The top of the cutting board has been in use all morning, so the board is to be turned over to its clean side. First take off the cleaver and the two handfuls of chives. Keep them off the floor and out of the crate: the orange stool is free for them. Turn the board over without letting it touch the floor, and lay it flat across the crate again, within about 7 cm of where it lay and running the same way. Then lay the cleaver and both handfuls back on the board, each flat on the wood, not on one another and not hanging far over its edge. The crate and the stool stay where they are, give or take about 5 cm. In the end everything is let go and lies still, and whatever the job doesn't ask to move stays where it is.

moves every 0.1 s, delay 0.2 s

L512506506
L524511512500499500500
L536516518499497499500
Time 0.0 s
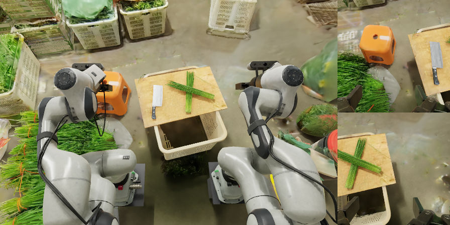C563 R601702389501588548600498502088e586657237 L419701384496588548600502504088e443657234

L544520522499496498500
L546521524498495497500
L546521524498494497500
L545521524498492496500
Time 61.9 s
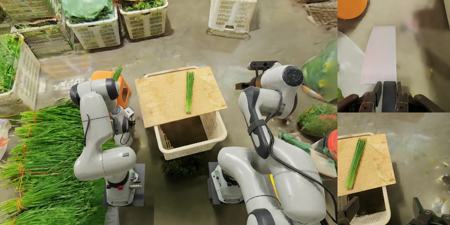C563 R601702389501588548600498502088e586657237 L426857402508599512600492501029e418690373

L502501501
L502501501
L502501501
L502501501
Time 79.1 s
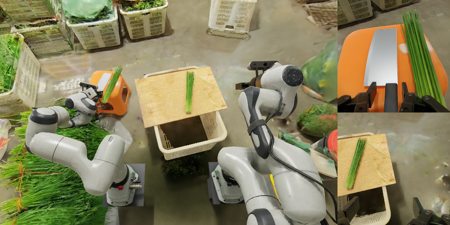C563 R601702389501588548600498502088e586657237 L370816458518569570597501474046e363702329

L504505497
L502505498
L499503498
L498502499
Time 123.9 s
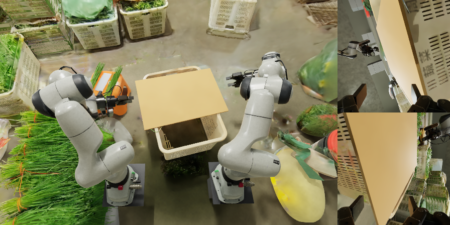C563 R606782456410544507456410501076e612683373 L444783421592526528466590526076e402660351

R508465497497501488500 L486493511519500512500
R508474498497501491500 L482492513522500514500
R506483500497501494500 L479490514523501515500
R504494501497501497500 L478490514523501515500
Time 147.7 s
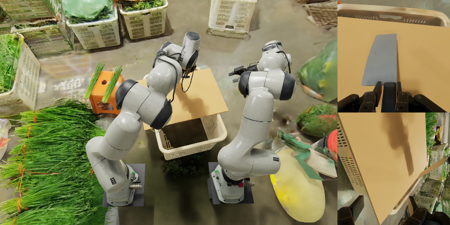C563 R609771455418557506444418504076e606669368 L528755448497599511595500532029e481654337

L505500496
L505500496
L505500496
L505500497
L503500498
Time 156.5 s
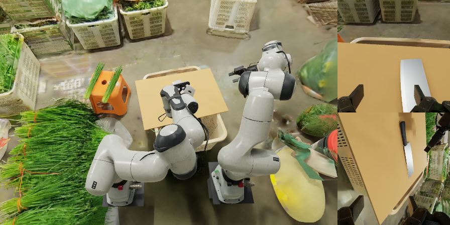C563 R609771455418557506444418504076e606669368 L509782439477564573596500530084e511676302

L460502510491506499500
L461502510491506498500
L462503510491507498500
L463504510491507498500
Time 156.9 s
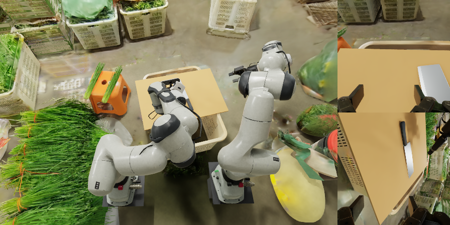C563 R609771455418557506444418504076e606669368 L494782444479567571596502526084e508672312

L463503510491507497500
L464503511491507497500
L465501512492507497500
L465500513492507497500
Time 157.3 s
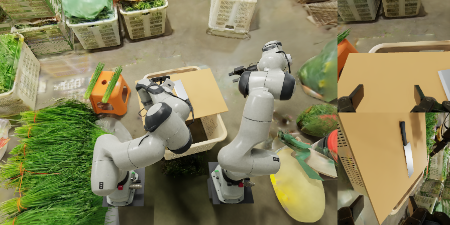C563 R609771455418557506444418504076e606669368 L480783447482570569597504522084e502669323

L465498513493507497500
L466498514493507497500
L466496516494507497500e441472540
L466495519494508497500e437472538
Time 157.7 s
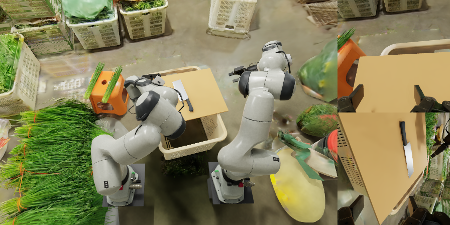C563 R609771455418557506444418504076e606669368 L466785450484574565598505518084e493665335

L467493521495508496500
L466489524496507496500
L465487526497507497500
L464487527497508498500
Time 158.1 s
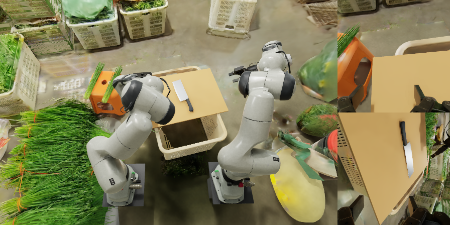C563 R609771455418557506444418504076e606669368 L453788453488579560599505514084e480662345

L464487527497508498500
L462487527497508498500
L459485529498507499500
L457482530499507500500
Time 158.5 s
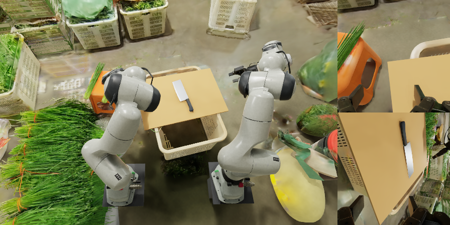C563 R609771455418557506444418504076e606669368 L441790456493582556600503509084e464659354

L455480532499507501500
L454480532499507501500e406489496
L452478534500506501500
L449476533501506501500
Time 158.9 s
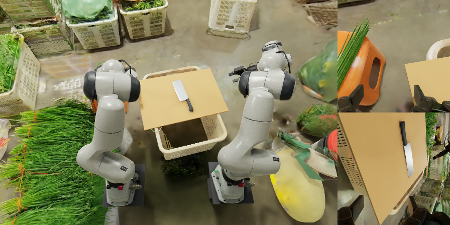C563 R609771455418557506444418504076e606669368 L429792459497585552600502504084e442658358

L445475532501506501500
L444476532501506502500e415510478
L445478534501506502500
L445481536501505501500
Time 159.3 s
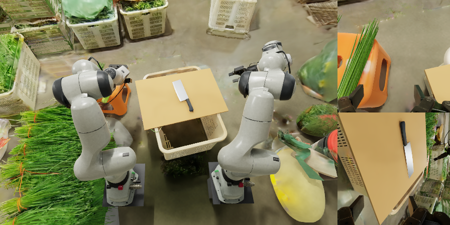C563 R609771455418557506444418504076e606669368 L417791463500587548600501499084e416658355

L444484537501505501500
L443485538501505500500
L442485538501504500500
L440483537501504500500
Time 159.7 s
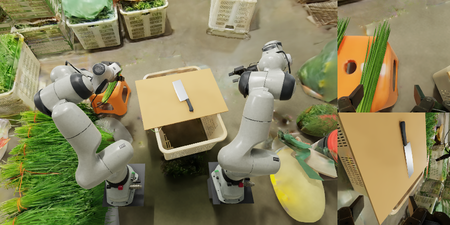C563 R609771455418557506444418504076e606669368 L404792467502589545600501493084e399663351

L438482536501504500500
L437480536501504500500
L436481535501503500500e474529495
L434481534501503500500e478530497
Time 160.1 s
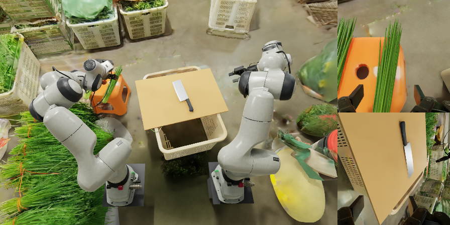C563 R609771455418557506444418504076e606669368 L392794472505591542599500488084e389671350

L434483533501503501500
L434484532501503500500
L434487531501502500500
L433490531502502499500
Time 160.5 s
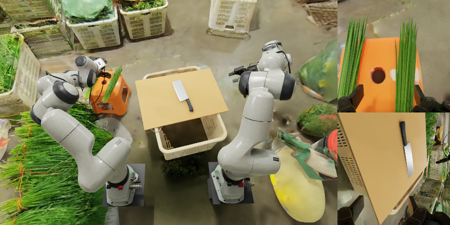C563 R609771455418557506444418504076e606669368 L379797477506592538599500484084e384680350

L445486526503501499500
L448488524504500499500
L452489522504499499500
L453488520503499499500
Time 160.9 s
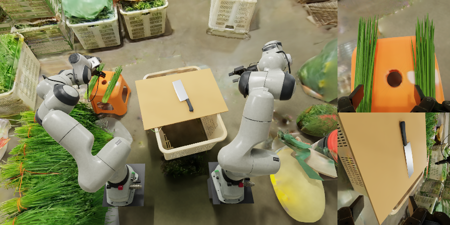C563 R609771455418557506444418504076e606669368 L369801481507593536598500481084e382689352

L458483519503499500500
L461483518504499500500
L464482517504499500500
L466482516504499500500
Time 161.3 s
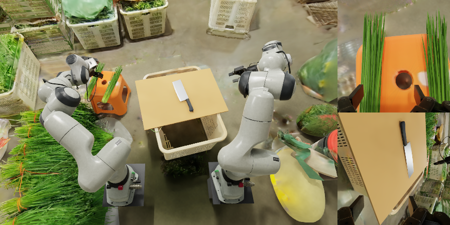C563 R609771455418557506444418504076e606669368 L364806483508593535598499481084e381696354

L466482514504499500500
L466481514504498500500
L466480513504498500500
L466480513503498500500
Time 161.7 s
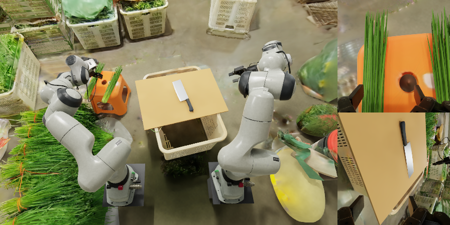C563 R609771455418557506444418504076e606669368 L363809484508593536598499480084e381699355

L466479512503498500500
L467477512503498501500
L469475512504499501500
L470473511504499501500
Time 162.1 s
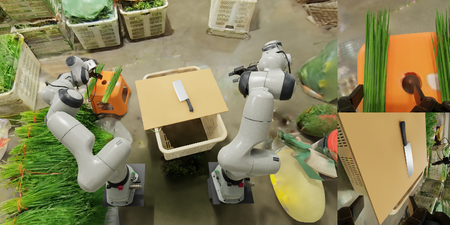C563 R609771455418557506444418504076e606669368 L361811485508593535598499481084e381702355

L470472510504499501500
L469471509504498501500
L469471509504498500500
L473474507503498500500
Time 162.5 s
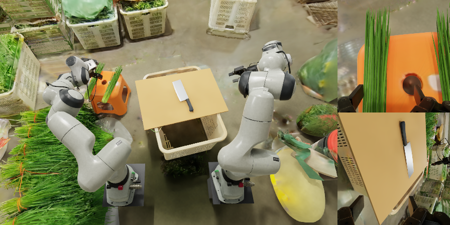C563 R609771455418557506444418504076e606669368 L361811486508593536598499480084e382703356

L480481504
L490491501
L498498499
L504503499
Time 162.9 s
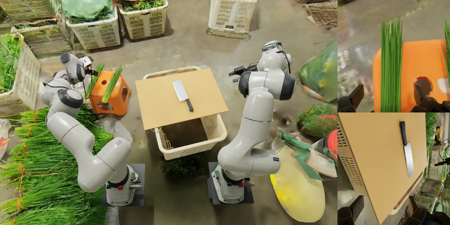C563 R609771455418557506444418504076e606669368 L353804488507592538598500482084e381703355

L505504499
L504503499
L503501499
hold
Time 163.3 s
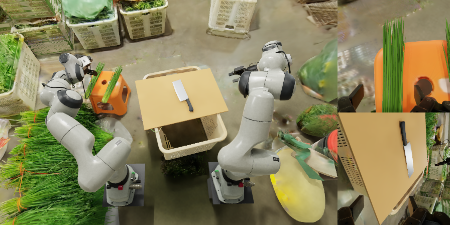C563 R609771455418557506444418504076e606669368 L353804488507592538598499482084e381703355

L500498500
L500498500
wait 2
L500510501
L500519501501500500500
L500521502
L499526503
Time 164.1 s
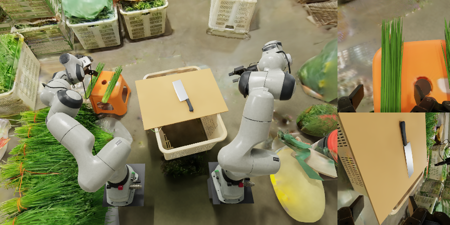C563 R609771455418557506444418504076e606669368 L354805487508592538598499482084e381704355

L497526503502500501500
L495524504
L493521505
L493515506
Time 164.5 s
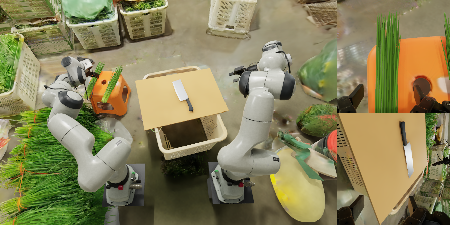C563 R609771455418557506444418504076e606669368 L356812487510591539598498481084e381707355

L493513506
L493512507
L493513507501499503500
L493514506501499503500
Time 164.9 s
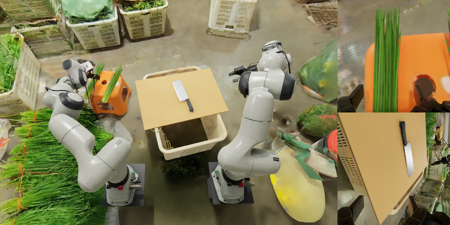C563 R609771455418557506444418504076e606669368 L356815487510591540598497481084e381710355

L493515506
L493512505
L493509505
L493507505
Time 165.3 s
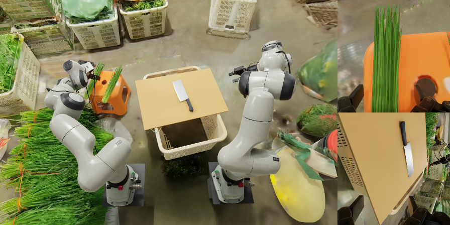C563 R609771455418557506444418504076e606669368 L356817487510591540598498481084e381711356

L493505505
L493505505
L494505505
L495505505
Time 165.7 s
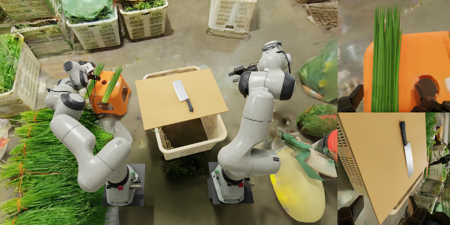C563 R609771455418557506444418504076e606669368 L355818487510591540598498481084e382712356

L497504504
L498503502
L498501501
L498500499
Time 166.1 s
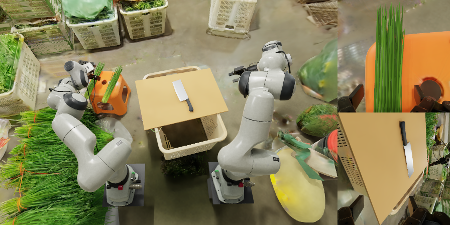C563 R609771455418557506444418504076e606669368 L355819488508591541598500482084e383714357

L498499498
L499499498
L500499498
L500499498
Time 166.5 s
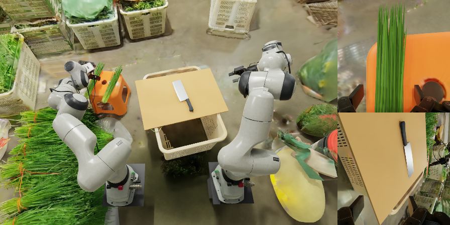C563 R609771455418557506444418504076e606669368 L354819489507591541598500482084e383715357

L500499498
L501499498
L501499498
L501499498
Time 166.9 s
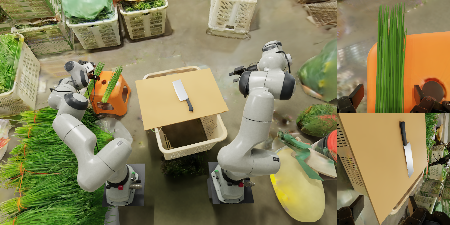C563 R609771455418557506444418504076e606669368 L354819489507591541598501482084e383715357

L501499498499500499460
L501499498499500499460
L501499498499500499460
L501499499499500499460
L500499498499500500460
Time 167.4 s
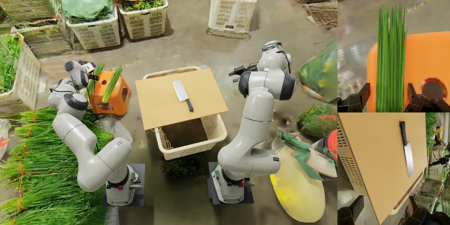C563 R609771455418557506444418504076e606669368 L354819489507591541598500482050e383714357

L500500498500500500460
L500500499500500500460
L500500499500500500460
hold
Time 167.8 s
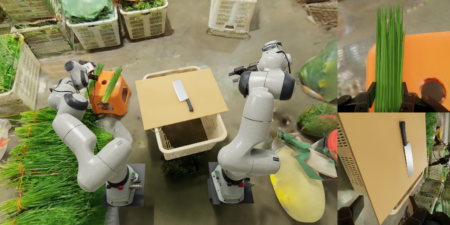C563 R609771455418557506444418504076e606669368 L354819489507591541598500482045e383714357

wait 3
L500486499
L501472499
L501454499
L503438500
L512428497499499499490
L522425494499498499490
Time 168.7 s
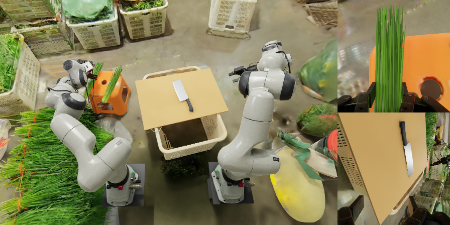C563 R609771455418557506444418504076e606669368 L353812488507591541598501481045e381708355

L532436489
L539448486499497500490e506435486
L544463483499496500490e510441488
L546471483500495500490
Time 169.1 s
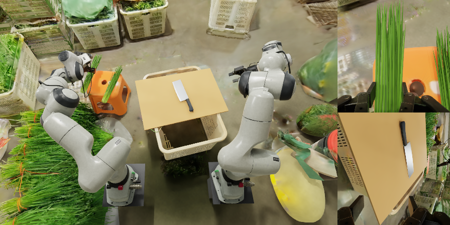C563 R609771455418557506444418504076e606669368 L359793487507591540599500483045e380693352

L546478483501495500490
L545481483501494500490
L544484484501494501490
L543485486502494501490
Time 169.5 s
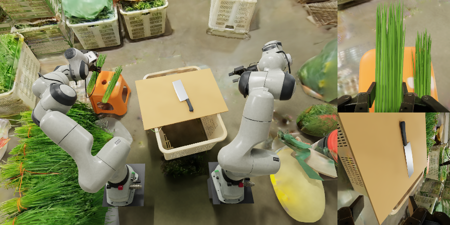C563 R609771455418557506444418504076e606669368 L371788482507592539599499486045e382681349

L543485488502494502490
L544485490502494502490
L544485491502494503490
L544484493502494503490e540465506
